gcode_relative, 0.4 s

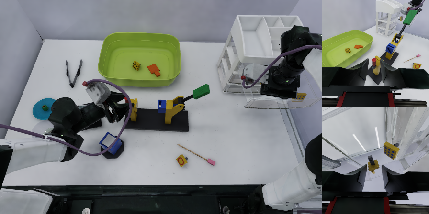R 359 -433 177, 19 -23 -95, 95 -21 24, 49. L 332 102 153, 60 -80 -2, -80 -60 1, 39. Camera -3 6 704, 49 -3 -87, -1 -100 3

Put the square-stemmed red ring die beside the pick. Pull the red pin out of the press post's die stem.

T1 G91 G1 X0.0 Y0.0 Z0.0 A0.0 B0.0 C0.0 S0.0
T2 G91 G1 X0.0 Y0.0 Z0.0 A0.0 B0.0 C0.0 S0.0
